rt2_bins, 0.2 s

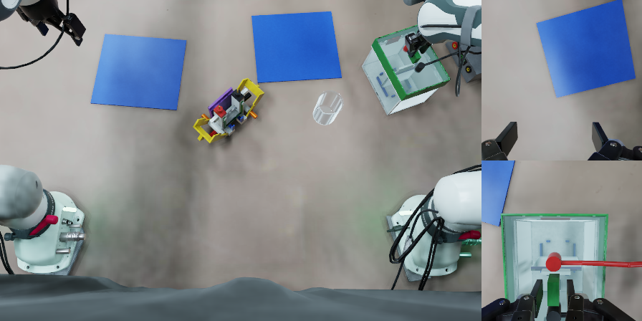R 442 -487 186, 0 0 -100, 36 -93 0, 31. L 398 435 293, 0 0 -100, -32 -95 0, 88. Camera -172 1 1146, 29 0 -96, 1 -100 1

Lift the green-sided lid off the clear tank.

0 128 129 123 128 128 128 164 128 128 128 128 128 128 0
